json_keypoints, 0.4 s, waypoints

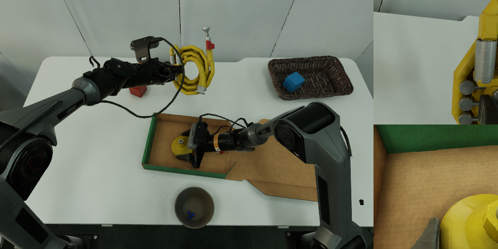R 320 25 19, 18 81 -55, 97 -22 -1, 83. L 470 49 230, 58 -56 -59, -28 -81 51, 14. Camera -1 17 750, 49 -1 -87, -2 -100 0
{"right": {"points": [298.4, -72.0, 85.4, 270.3, 37.0, 19.3, 370.4, 14.0, 18.5]}, "left": {"points": [400.1, 116.5, 300.9, 464.9, 35.0, 239.0, 474.4, 62.6, 221.9]}}

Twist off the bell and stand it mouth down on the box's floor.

{"right": {"points": [302.7, -72.8, 86.5, 281.1, 36.0, 21.4, 371.1, 14.6, 21.5]}, "left": {"points": [400.1, 116.7, 300.8, 466.8, 40.6, 235.5, 472.4, 56.9, 225.3]}}
